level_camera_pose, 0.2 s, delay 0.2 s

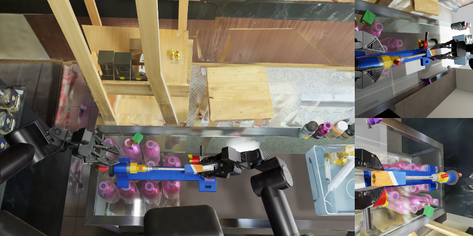R 120 1254 306, -77 64 0, 1 2 100, 30. L -207 1171 328, 75 64 -14, -18 0 -98, 28. Camera 1342, 2 92 39, 100 -2 0
R530813326423564500501502600030 L448793332575564486482500402028

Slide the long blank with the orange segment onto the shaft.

R516813327423563500501502600000 L448793332576564486482500402027
